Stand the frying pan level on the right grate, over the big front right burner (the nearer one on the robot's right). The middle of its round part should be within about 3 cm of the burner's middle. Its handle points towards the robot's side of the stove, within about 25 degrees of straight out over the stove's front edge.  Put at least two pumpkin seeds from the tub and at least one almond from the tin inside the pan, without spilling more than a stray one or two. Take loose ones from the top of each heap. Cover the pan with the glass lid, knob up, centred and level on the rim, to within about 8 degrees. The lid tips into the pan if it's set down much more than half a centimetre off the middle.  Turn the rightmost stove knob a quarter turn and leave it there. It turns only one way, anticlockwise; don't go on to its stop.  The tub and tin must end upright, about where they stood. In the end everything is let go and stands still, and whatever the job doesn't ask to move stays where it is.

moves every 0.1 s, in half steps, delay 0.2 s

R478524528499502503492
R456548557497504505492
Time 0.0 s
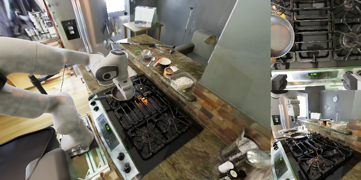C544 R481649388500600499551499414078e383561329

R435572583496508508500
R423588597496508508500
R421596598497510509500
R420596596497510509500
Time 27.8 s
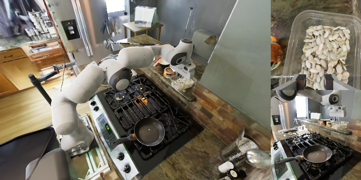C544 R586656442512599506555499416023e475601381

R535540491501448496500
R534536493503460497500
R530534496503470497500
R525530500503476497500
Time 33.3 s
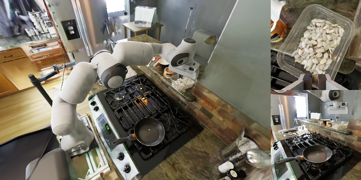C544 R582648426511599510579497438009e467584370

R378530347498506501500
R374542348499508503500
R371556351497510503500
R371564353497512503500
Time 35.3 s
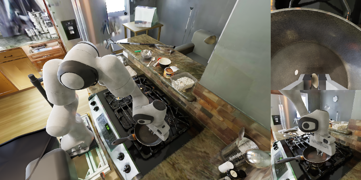C544 R530703351498600499569501427009e452567350

R496488493502502493500
R496488493503502495500
R492490494501502496530
R490490495501502497530
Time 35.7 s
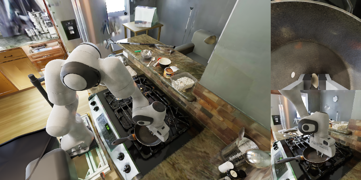C544 R530704351499600500569501427009e454567350

R491490497499502498519
R491492499
R496494499
hold
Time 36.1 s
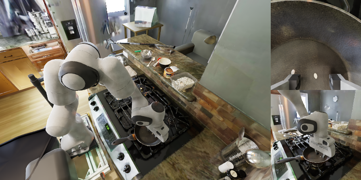C544 R529703350500600500568500427039e453567350

hold
hold
hold
hold
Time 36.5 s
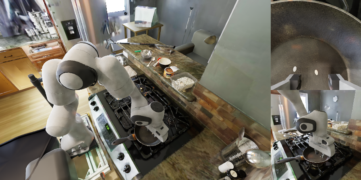C544 R529703350500600500568500426038e452566350

hold
hold
hold
hold
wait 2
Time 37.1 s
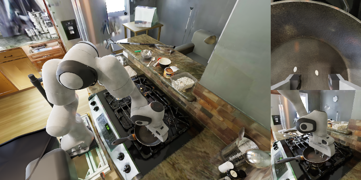C544 R529703350500600500568500427038e452566350

hold
hold
hold
hold
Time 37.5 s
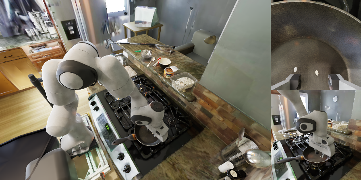C544 R529703350500600500567500426038e452566350

hold
hold
hold
hold
hold
